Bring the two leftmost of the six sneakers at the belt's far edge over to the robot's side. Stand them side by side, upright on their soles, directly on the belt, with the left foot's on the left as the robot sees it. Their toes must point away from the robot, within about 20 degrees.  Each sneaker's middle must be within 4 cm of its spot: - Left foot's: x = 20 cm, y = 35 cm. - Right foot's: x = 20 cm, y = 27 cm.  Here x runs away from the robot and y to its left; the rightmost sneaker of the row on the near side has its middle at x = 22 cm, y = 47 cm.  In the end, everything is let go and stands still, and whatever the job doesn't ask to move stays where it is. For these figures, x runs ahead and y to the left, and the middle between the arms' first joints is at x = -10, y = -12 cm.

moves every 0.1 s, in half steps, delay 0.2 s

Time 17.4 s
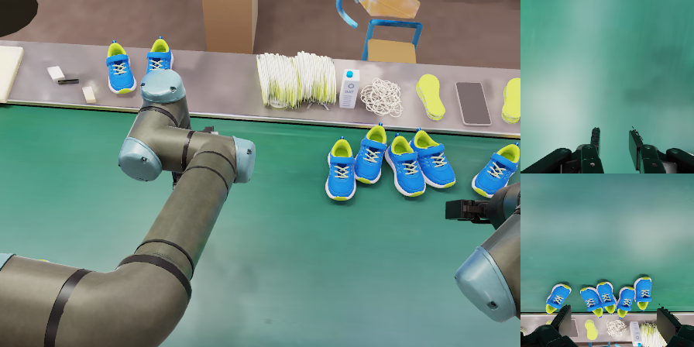C556 R594699362501589546400498507088 L468761419503600495494496400033

L627512610502580502500
L632518603500578502500
L632522593500578502500
L633526584501576504500
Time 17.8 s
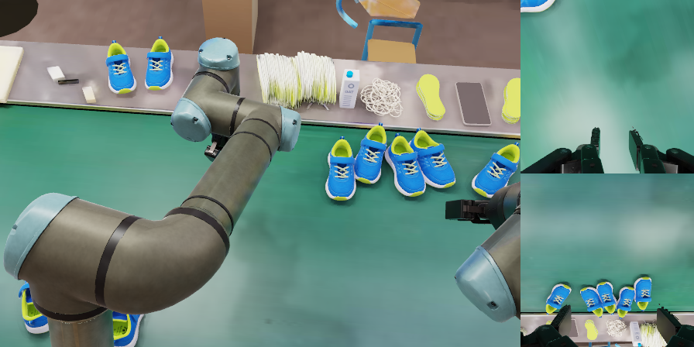C556 R594699362501589546400498507088 L490763440499600496447496416033

L633530572501574504500
L630532565501570504500
L626536553500566502500
L619534546500562502500
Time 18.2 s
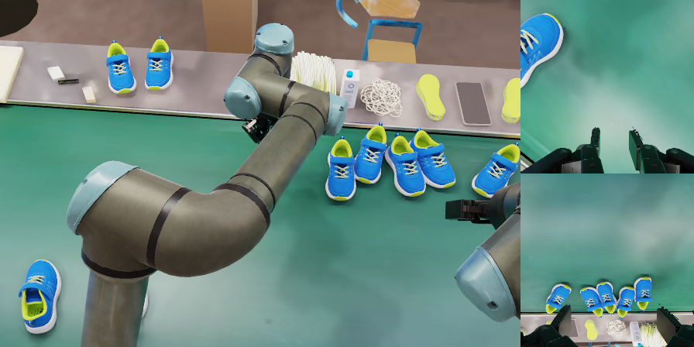C556 R594699362501589546400498507088 L514768454496600498414495449033

L613536537498558502500
L604534528499552504500
L594532522498546502500
L582528518500542502500
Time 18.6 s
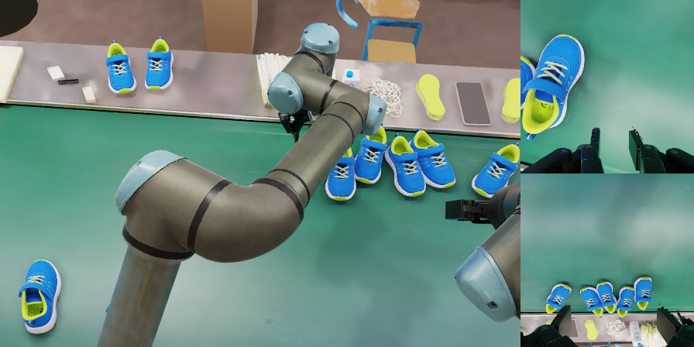C556 R594699362501589546400498507088 L535775461494600499402494484033

L569524513500536502500
L556522507500528502500
L541516506500520502500
L525510502500512500500
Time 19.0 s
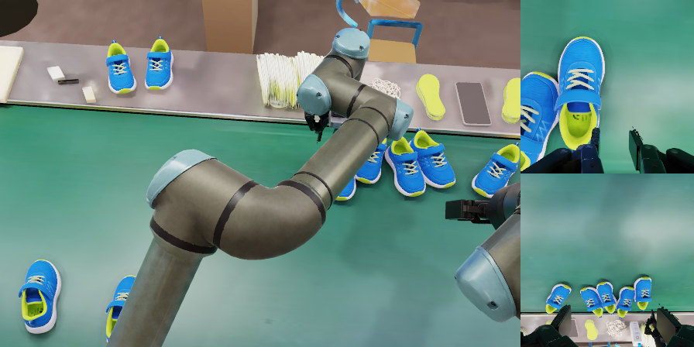C556 R594699362501589546400498507088 L548779464493600501401493507033

L510504502
hold
hold
hold
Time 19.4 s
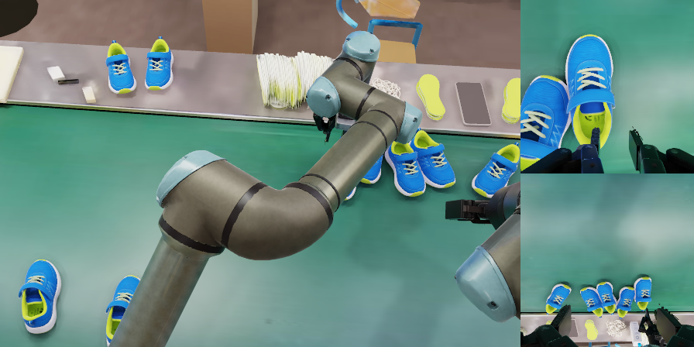C556 R594699362501589546400498507088 L551781464493600501401493512033

hold
L500512500
L500522500
L500530498
L498528498
L498526498
L498524500
